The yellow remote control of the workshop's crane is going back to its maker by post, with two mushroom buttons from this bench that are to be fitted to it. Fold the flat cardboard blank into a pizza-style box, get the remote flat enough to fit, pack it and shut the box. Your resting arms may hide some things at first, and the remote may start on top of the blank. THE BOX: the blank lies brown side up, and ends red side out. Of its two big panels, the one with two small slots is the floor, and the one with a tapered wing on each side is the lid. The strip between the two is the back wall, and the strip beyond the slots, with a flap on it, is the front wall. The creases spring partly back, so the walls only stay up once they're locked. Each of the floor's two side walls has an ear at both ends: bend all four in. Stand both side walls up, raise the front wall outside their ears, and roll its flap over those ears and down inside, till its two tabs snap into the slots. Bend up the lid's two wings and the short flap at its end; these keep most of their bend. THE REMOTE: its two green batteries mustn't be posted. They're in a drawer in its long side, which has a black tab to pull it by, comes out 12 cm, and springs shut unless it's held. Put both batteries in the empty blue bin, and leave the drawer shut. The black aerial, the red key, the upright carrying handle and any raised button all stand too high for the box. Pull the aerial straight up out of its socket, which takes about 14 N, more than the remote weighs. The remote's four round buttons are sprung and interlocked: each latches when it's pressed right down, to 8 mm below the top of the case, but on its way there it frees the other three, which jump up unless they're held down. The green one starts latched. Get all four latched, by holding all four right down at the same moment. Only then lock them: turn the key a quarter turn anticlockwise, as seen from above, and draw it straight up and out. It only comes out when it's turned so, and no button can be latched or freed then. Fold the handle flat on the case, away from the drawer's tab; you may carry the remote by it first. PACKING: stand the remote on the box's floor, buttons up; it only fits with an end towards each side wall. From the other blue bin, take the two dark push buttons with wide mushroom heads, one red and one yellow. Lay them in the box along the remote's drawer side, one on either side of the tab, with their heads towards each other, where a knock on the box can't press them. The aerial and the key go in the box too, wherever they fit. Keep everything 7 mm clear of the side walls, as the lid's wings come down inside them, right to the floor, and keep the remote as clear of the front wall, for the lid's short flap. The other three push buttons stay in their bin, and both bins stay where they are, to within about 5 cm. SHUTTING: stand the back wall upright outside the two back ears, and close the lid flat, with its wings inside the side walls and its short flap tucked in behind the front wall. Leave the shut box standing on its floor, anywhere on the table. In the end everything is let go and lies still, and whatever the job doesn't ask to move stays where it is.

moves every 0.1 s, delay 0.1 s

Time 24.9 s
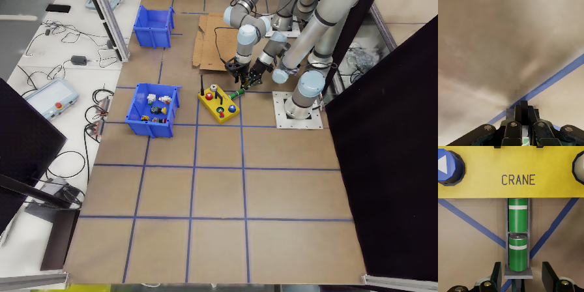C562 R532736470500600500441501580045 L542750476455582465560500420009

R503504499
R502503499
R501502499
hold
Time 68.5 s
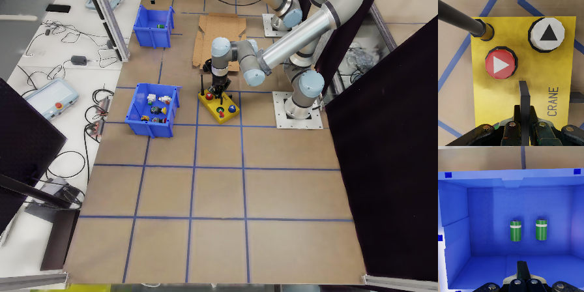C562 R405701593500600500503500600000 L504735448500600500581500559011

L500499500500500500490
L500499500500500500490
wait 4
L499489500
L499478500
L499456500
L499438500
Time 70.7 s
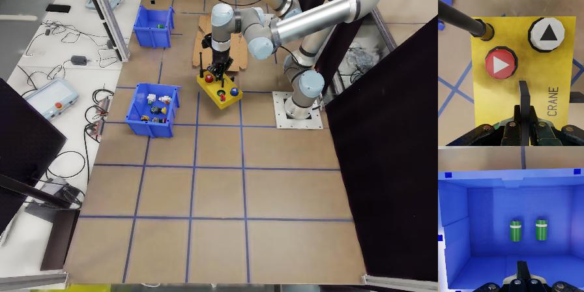C562 R405701593500600500503500600000 L504702449500600500581500559010

L500502500
L499502501
L497503505500498500490
L493503511500496500490
L489504520500494500490
L485504529500491500490
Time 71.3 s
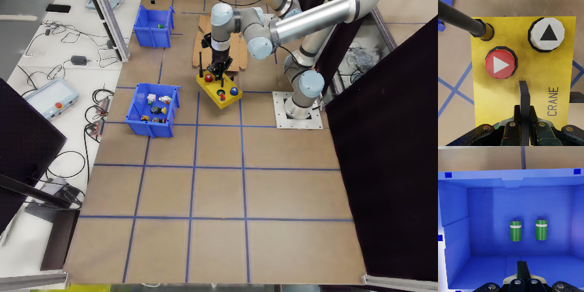C562 R405701593500600500503500600000 L503702450500600500580500560010

L481504538500489500490
L478505548500487500490
L477507558500485500490
L476508567500483500490
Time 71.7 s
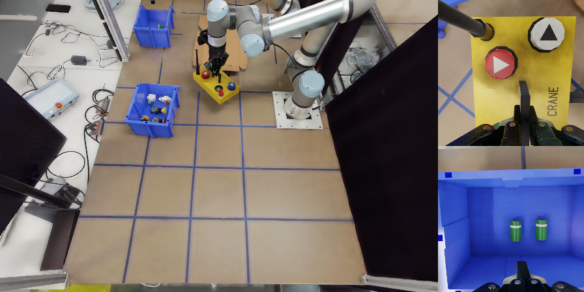C562 R405701593500600500503500600000 L499703458500600500575500566010

L477510576500481500490
L478512585500480500490
L481514592500479500490
L485516599500478500490
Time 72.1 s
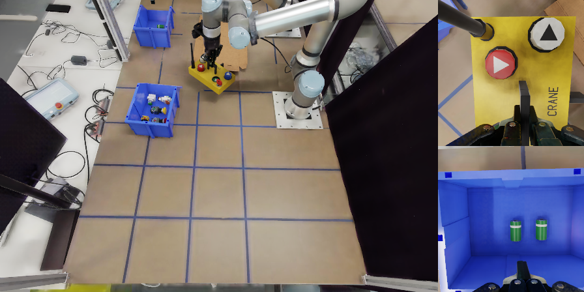C562 R405701593500600500503500600000 L494706476500600500564500577010

L490518605500477500490
L496520609500477500490
L502522612500477500490
L509523612500477500490
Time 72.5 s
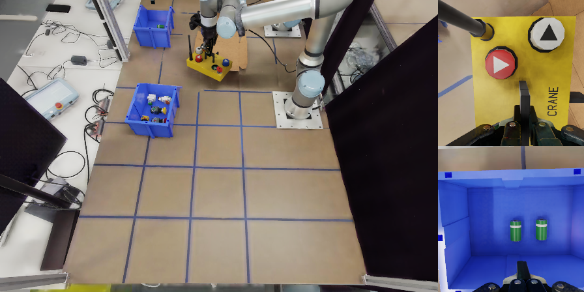C562 R405701593500600500503500600000 L491710500500600500548500588010

L515524612500477500490
L520525609500478500490
L525525605500479500490
L529525600500480500490
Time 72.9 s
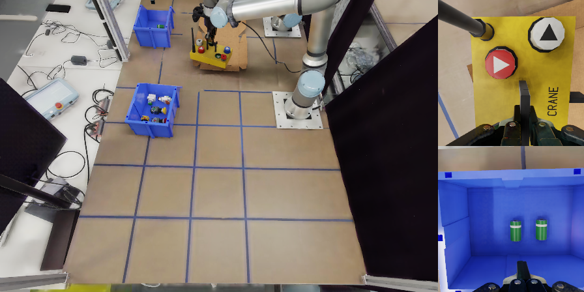C562 R405701593500600500503500600000 L493715527500600500531500595010

L531524592500482500490
L532523584500483500490
L531520573500485500490
L528518562500487500490
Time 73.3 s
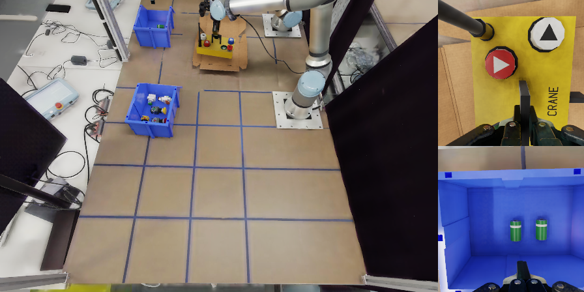C562 R405701593500600500503500600000 L500721550500600500515500599010

L524514549500490500490
L518511535500493500490
L512507522500496500490
L506504512
